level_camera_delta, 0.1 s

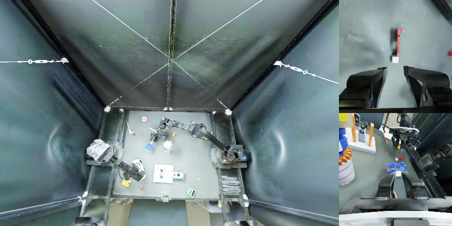R -111 1167 289, -48 30 -82, -82 -50 30, 15. L -195 1199 122, -18 88 45, -35 -48 80, 27. Camera 1252, 3 90 43, 100 -3 0

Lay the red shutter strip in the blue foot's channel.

R494486499501500504485 L498507504501501502499
